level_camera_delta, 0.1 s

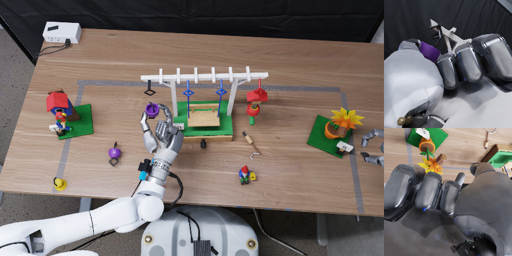R 468 854 347, -50 85 15, -35 -4 -93, 17, tips -44 -153 232, -40 -174 232, -20 -146 137, 1 -146 132, 19 -154 122. L -122 904 494, -47 -46 76, 85 1 53, 36, tips -36 148 233, -36 196 235, -8 146 136, 12 148 130, 31 153 121. Camera 1133, 0 90 43, 100 0 0

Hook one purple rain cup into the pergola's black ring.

R500500500500500500502t500500500i500500500 L512491508504501502464t500500500i500500500m500500500r500500500
